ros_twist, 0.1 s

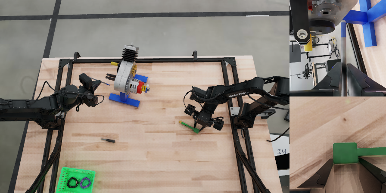R -23 -254 16, -55 29 -78, 51 86 -3, 24. L 170 231 150, 71 -62 -32, -27 18 -95, 5. Camera -276 -16 1053, 38 2 -92, 0 -100 -3

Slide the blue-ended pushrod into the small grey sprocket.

right_twist: {linear: {x: 0.002, y: 0.008, z: 0.005}, angular: {x: 0.00, y: 0.00, z: 0.00}}
right_gripper: {position: 0.013}
left_twist: {linear: {x: -0.002, y: -0.078, z: -0.026}, angular: {x: -0.03, y: 0.01, z: 0.07}}
left_gripper: {position: 0.000}
